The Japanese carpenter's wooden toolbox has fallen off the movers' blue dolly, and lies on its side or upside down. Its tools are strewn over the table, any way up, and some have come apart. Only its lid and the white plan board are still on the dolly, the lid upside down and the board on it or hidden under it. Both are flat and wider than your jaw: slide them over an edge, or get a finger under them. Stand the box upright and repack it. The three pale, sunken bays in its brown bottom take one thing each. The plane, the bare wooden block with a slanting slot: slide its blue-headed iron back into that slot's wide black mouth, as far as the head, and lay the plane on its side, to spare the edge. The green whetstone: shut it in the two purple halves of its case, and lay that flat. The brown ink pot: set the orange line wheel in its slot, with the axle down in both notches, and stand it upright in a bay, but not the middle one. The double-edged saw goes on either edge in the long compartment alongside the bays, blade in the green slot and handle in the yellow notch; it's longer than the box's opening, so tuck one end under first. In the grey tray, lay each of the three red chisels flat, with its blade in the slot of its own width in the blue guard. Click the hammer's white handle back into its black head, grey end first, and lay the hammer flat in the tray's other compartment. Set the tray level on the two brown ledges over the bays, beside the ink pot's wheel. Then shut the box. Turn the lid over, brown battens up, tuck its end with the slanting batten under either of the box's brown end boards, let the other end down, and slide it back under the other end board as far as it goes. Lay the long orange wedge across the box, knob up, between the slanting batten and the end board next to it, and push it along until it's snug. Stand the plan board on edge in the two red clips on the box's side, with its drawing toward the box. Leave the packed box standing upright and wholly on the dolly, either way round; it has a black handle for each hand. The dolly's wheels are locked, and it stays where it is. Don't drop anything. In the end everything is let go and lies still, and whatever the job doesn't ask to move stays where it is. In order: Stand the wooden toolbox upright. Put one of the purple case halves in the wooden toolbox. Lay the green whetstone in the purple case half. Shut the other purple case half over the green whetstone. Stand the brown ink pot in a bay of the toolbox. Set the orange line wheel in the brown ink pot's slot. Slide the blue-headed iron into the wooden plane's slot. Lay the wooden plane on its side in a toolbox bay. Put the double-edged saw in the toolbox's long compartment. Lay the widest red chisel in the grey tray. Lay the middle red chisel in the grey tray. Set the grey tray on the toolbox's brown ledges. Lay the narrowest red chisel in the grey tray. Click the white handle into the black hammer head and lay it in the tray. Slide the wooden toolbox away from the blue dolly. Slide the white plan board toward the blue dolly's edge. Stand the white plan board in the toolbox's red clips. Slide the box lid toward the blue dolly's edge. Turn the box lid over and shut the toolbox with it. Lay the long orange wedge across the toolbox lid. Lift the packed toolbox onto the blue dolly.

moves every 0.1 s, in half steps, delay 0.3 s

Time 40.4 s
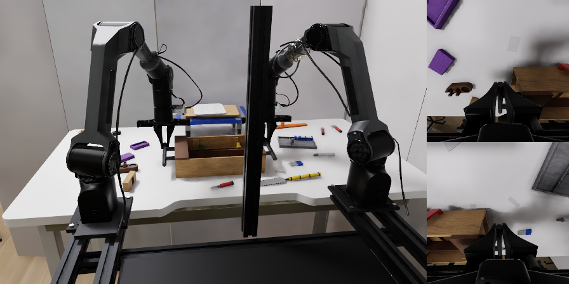C524 R539610491501599484599501511012 L457610480500599485599502512012

R499506510 L499506510
R499504510 L499504510
R499504510 L499504510
R500504507 L501504509
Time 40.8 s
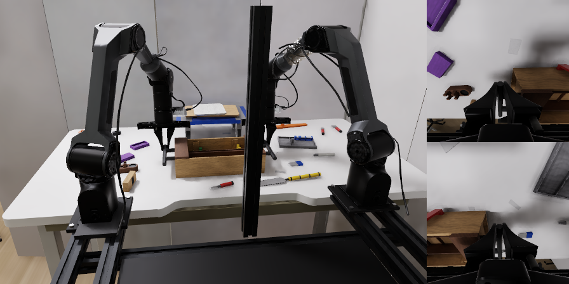C524 R539612491501599484599501511012 L457611481500599485599502512012

R499502505 L500502507
R500502504 L500502504
R500500504
hold
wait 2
